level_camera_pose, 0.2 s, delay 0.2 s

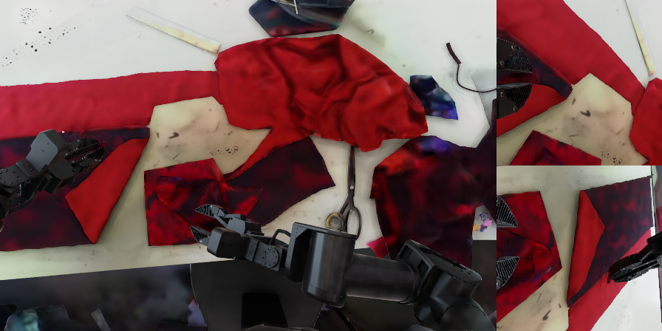R -108 900 -51, -73 64 25, 29 -5 96, 34. L -356 908 113, 38 83 42, 68 7 -73, 13. Camera 1010, 0 100 8, 100 0 0
R473725237427564525529495596034 L411727278538583542568507427013

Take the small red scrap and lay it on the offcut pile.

R477717253425562525517483597035 L442717278558573537533520408000
